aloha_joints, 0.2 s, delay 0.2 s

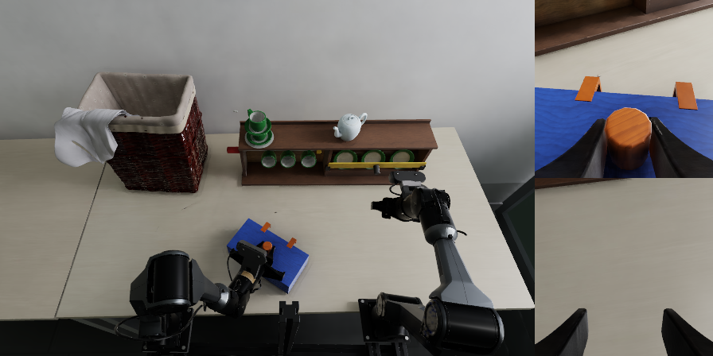R joints -10 67 -46 -1 53 0, 247 -345 192, 36 -6 -93, -18 -98 0, 51. L joints -84 106 -24 -62 -57 13, 194 19 93, 80 -42 -43, -47 -88 -1, 29. Camera -158 4 998, 55 0 -83, -3 -100 -3
[-1.471, 1.844, -0.417, -1.090, -0.991, 0.223, 0.29, -0.166, 1.167, -0.808, -0.024, 0.917, -0.001, 0.51]

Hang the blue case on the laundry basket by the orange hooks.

[-1.164, 1.422, -0.353, -0.961, -0.708, 0.521, 0.00, -0.166, 1.167, -0.808, -0.024, 0.917, -0.001, 0.52]
